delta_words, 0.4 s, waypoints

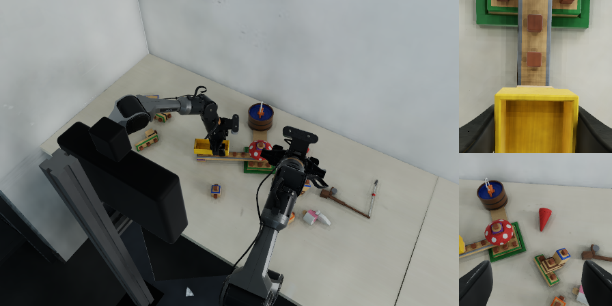R 167 803 604, 21 63 75, 93 11 -36, 69. L -33 1099 872, 23 97 -2, -6 0 -100, 52. Camera 1176, -1 79 61, 100 1 0

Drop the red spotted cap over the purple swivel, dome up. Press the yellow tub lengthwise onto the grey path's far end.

R open 1 L right 3 up 1 tipright 1 close 41
